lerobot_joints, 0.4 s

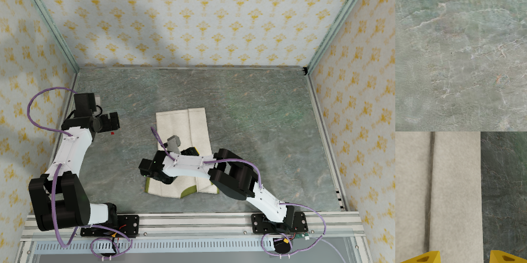R joints 69 134 101 -75 54 55, 258 16 69, 70 -44 -56, 10 -72 69, 30. L joints 10 80 56 -31 -4 -3, 353 359 146, 55 14 -82, 21 -98 -3, 93. Camera -135 22 987, 47 -3 -88, -2 -100 3
{"right_j1.pos": 69.2, "right_j2.pos": 134.4, "right_j3.pos": 101.1, "right_j4.pos": -74.6, "right_j5.pos": 54.1, "right_j6.pos": 55.2, "right_grip.pos": 32, "left_j1.pos": 10.2, "left_j2.pos": 80.3, "left_j3.pos": 56.1, "left_j4.pos": -31.5, "left_j5.pos": -4.4, "left_j6.pos": -3.1, "left_grip.pos": 100}

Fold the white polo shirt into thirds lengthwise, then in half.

{"right_j1.pos": 70.5, "right_j2.pos": 135.8, "right_j3.pos": 113.3, "right_j4.pos": -77.6, "right_j5.pos": 36.7, "right_j6.pos": 60.5, "right_grip.pos": 32, "left_j1.pos": 10.2, "left_j2.pos": 80.3, "left_j3.pos": 56.1, "left_j4.pos": -31.5, "left_j5.pos": -4.4, "left_j6.pos": -3.1, "left_grip.pos": 100}
